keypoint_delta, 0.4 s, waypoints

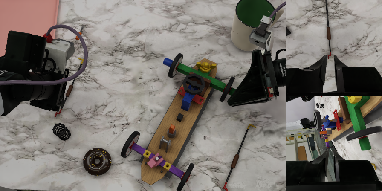R 171 578 250, -91 42 0, 41 88 24, 13. L -246 639 284, 10 89 45, 95 4 -30, 17. Camera 697, -5 91 41, 100 5 0

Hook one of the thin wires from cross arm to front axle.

R500500500502504501498496499 L508538501476499513485493509
